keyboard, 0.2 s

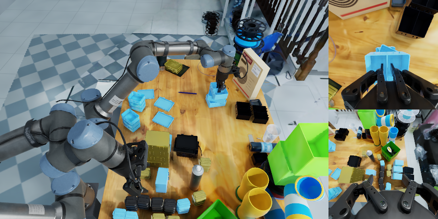R -59 730 305, 48 88 -2, -2 -1 -100, 88. L 361 1033 1043, 0 100 0, 13 0 -99, 25. Camera 1159, 0 77 64, 100 0 0

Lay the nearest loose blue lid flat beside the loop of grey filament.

L> r8 x1
